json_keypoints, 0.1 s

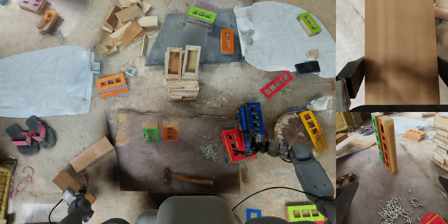R 420 -274 250, 32 89 -34, 93 -35 -5, 100. L 194 555 40, 31 37 -87, 78 -62 2, 81. Camera 72 49 1513, 37 1 -93, -1 -100 -1
{"right": {"points": [381.5, -380.2, 290.8, 363.6, -252.6, 253.1, 475.9, -295.1, 247.7]}, "left": {"points": [155.9, 510.3, 144.8, 233.2, 523.1, 40.8, 154.1, 586.3, 39.0]}}

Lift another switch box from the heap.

{"right": {"points": [381.1, -375.8, 289.8, 362.8, -248.0, 252.3, 476.2, -291.0, 246.8]}, "left": {"points": [157.5, 508.4, 146.6, 219.5, 533.0, 42.4, 172.3, 570.8, 40.7]}}
